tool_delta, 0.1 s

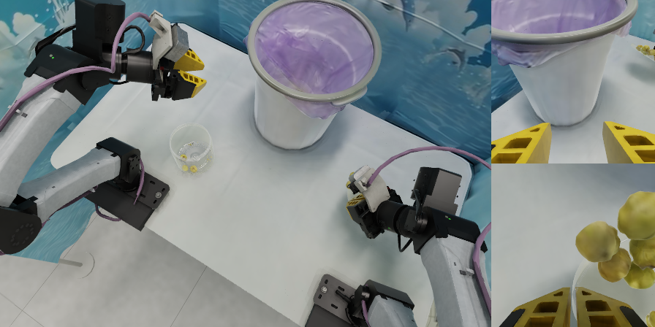R 249 662 187, -38 81 45, 78 1 63, 3. L -85 479 396, 92 37 15, 16 1 -99, 36. Camera 758, 1 92 40, 100 -1 0

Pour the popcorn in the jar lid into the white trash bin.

R543506459497500503497 L500500500500500500501
